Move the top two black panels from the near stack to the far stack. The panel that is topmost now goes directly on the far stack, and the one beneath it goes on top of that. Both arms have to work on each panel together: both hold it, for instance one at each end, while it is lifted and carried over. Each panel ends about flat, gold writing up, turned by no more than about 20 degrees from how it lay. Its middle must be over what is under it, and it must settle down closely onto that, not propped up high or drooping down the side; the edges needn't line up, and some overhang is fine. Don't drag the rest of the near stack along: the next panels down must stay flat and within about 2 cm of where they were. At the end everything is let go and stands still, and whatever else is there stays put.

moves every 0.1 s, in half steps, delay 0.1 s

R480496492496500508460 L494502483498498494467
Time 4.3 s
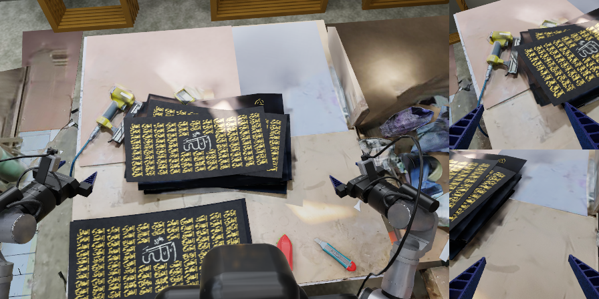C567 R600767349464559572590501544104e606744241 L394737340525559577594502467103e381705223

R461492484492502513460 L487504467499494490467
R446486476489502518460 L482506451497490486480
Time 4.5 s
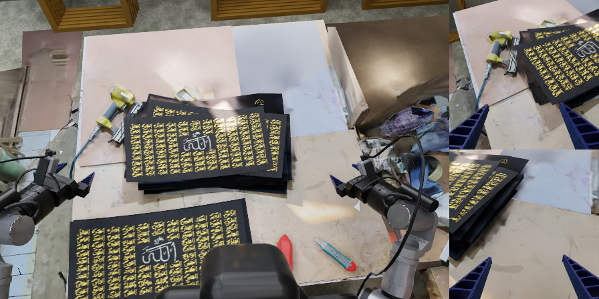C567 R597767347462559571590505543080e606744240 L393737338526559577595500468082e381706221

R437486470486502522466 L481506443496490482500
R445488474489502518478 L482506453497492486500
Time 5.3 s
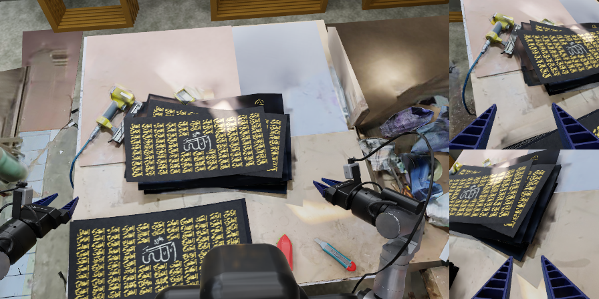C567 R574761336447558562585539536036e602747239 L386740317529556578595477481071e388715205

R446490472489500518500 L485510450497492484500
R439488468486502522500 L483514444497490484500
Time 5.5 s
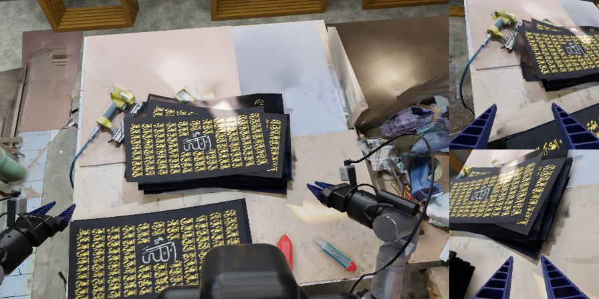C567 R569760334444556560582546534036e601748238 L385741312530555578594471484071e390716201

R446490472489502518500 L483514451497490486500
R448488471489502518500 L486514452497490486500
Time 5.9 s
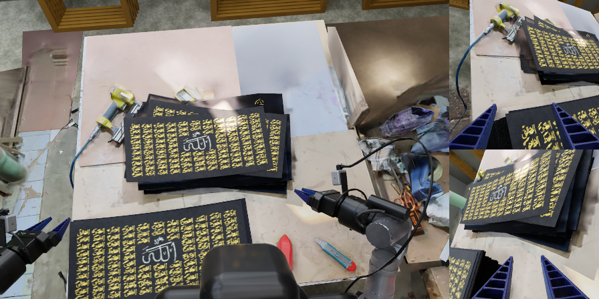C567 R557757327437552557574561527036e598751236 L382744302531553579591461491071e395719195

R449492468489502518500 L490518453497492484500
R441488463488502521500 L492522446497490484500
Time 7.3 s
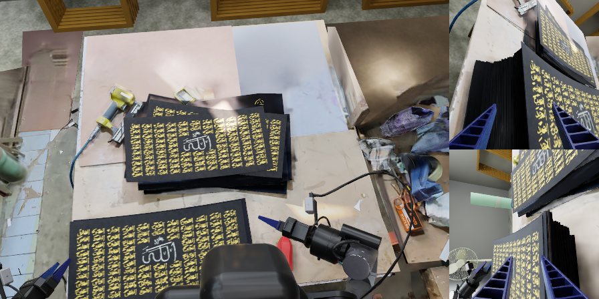C567 R527753304419534548541591503036e584754215 L384761275532547582573433510071e412726181

R486498484496502508500 L508512491498498494500
R489498487e516484478 L506510492
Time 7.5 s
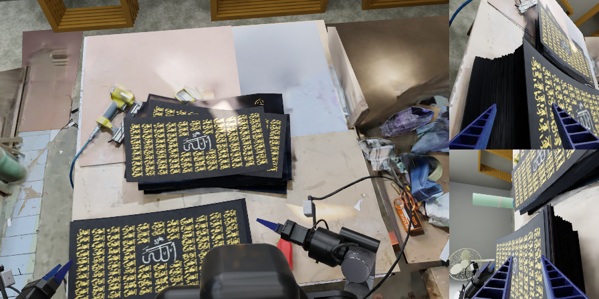C567 R526753303419533549539592502036e583754213 L384762274533547582572432510071e413726181

R492498490499500504500e525482481 L504510492499498496500
R491502486497498503500 L504510492
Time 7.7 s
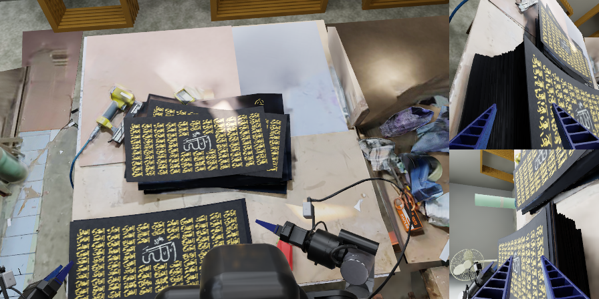C567 R525753302419532549537593501036e584753211 L385763273533547582572431511071e413726181

R492502488495500504500 L504510494499496496500
R492500488497500505500 L504510494
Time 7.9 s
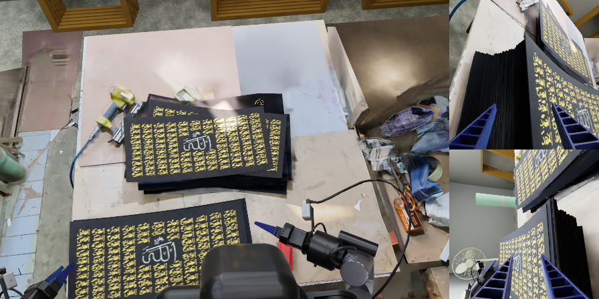C567 R524753300418532548536593500036e585752209 L385764273533547582571430512071e414726181

R496500493 L504506494
Re511492494 L501502497
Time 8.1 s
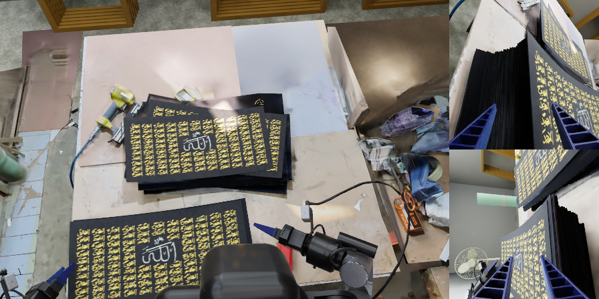C567 R524753299418531548535594500036e585751208 L385764272532547582570430513071e415727180

Re512494498
hold
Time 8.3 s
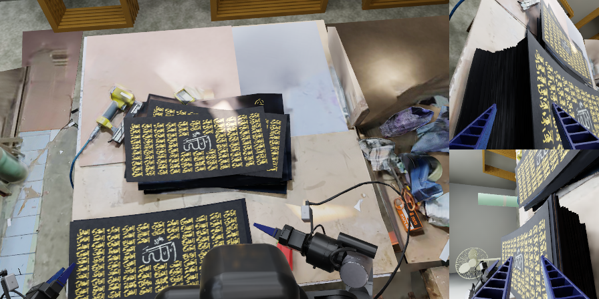C567 R524753299418530548535594500036e585751208 L386764272532547582570430513071e415727180

hold
hold
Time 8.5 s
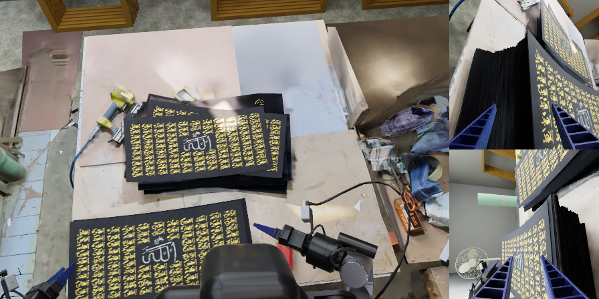C567 R523753299418530548535594500036e586751208 L386764272532547582570430513071e415727180

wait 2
L504506501
L507510502
L506508500
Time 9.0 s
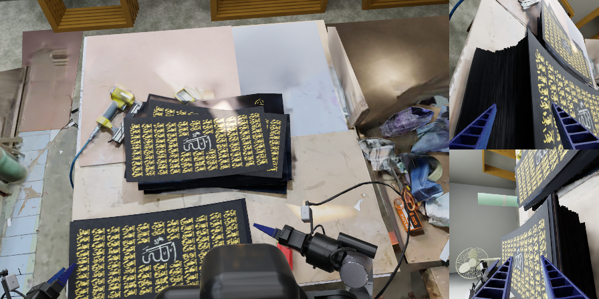C567 R523753299418530548534594500036e585751208 L386766272532547582570430513071e415727180

L505506503
L505508503
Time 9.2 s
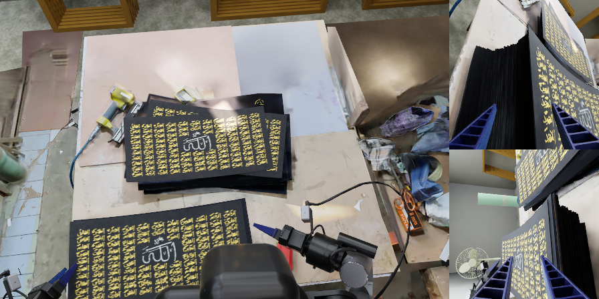C567 R523753299418530548534594500036e586751208 L387766272532547582570430513071e416727180

L505506503
L508506504
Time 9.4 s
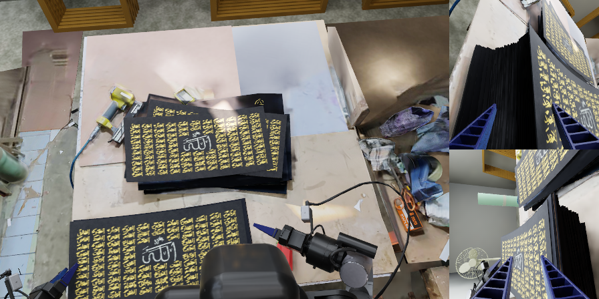C567 R523753299418530548534594500036e586751208 L387767272532547582570430513071e416728180

L508508504
L505508503
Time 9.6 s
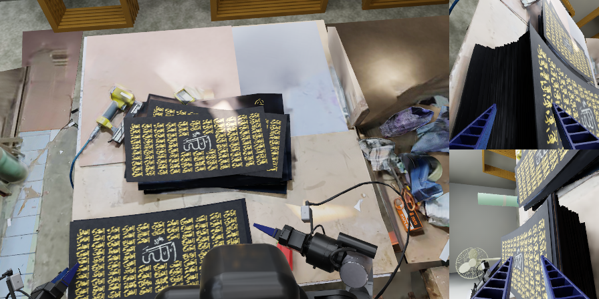C567 R523753299418530548534594500036e586751208 L388768272532547582570430513071e417728180

L503506501
L501508502
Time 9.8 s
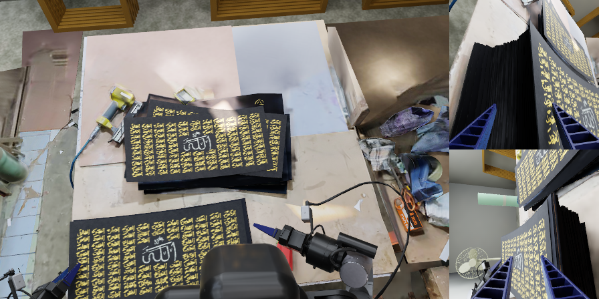C567 R523753299418530548534594500036e586751208 L388768272532547582570430513071e417728180

L501510502
L499510503
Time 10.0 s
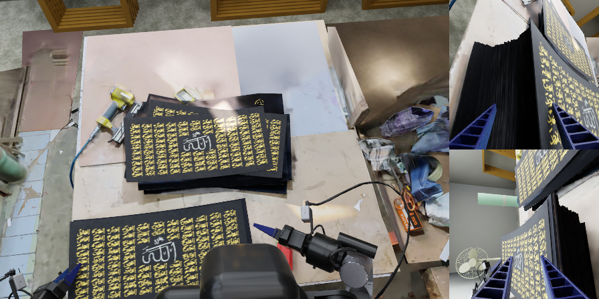C567 R523753299418530548534594500036e586751208 L388769273532547582570430513071e417729180

L498510501
L498512501
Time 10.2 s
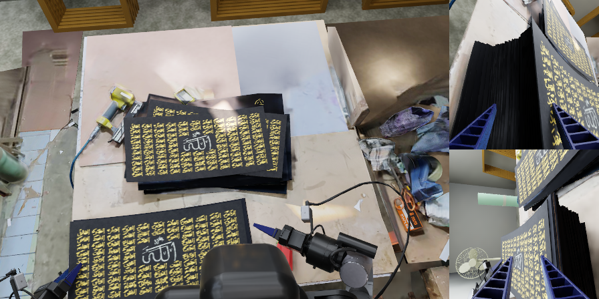C567 R523753299418530548534594500036e586751208 L388770273532547582570430512071e417729180

L500500500
L500500500
